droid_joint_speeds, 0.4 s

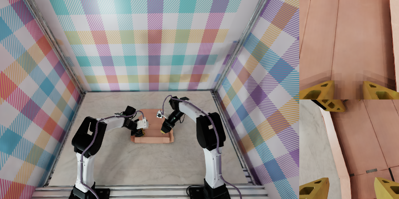R joints 17 126 98 -68 -37 -49, 352 -94 73, -26 55 -80, 83 -30 -47, 49. L joints -24 122 75 -23 35 58, 364 39 15, 1 -63 -78, -100 -3 1, 29. Camera -56 -8 860, 64 0 -77, -1 -100 -1

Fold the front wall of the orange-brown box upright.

[0.11, 0.14, 0.07, -0.02, 0.04, -0.34, 0.46, 0.00, 0.00, 0.01, 0.00, 0.00, 0.01, 0.67]
